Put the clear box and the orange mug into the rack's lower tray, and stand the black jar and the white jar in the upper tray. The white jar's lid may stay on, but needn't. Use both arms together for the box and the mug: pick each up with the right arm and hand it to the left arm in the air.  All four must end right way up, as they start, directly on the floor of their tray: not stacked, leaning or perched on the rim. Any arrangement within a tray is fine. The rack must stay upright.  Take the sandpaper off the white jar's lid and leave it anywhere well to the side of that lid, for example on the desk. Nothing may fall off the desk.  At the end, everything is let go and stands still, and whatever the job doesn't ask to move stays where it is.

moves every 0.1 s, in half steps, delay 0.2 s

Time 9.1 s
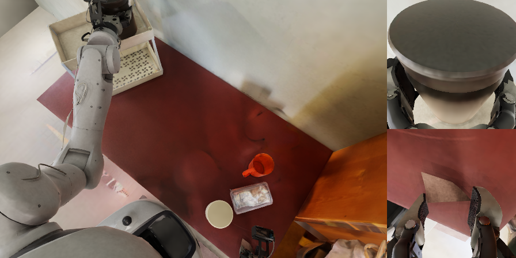C571 R547737215491594532595518476051e558634128 L432652412499521598600501500096e417663276

R502498500500500500525 L502500498502500498526
R503474503502500500517 L500498471500500498522
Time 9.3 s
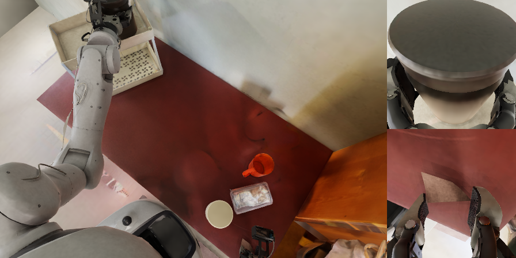C571 R547737215491594532595518476053e558634128 L432652412499521598600500500097e417663276

R504450507 L500496445500500500505
R517430547514496497489 L503496407500504500500
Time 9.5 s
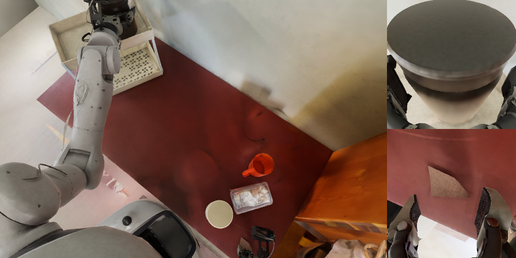C571 R547736215490594532595518476072e558633128 L432652411500521598600500500117e417663275

R529426584525492494489 L509496379500508500500
R537428606531492491480 L530510370500522502500
